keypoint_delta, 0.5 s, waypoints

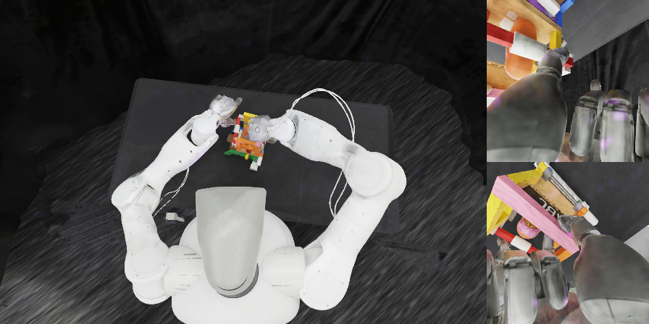R 57 1068 431, 10 94 32, 96 0 -29, 17, tips -42 -83 196, -41 -107 197, -24 -78 98, -3 -82 92, 18 -87 80. L -42 1090 546, 20 92 34, 21 -38 90, 56, tips -51 61 200, -50 128 200, -25 75 101, -5 78 96, 15 80 86. Camera 1288, -1 96 30, 100 1 0

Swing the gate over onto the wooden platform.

R500500500516500495484500505t500500500i500500500r500500500 L508498500501498503499502495t500500500i500500500l500500500
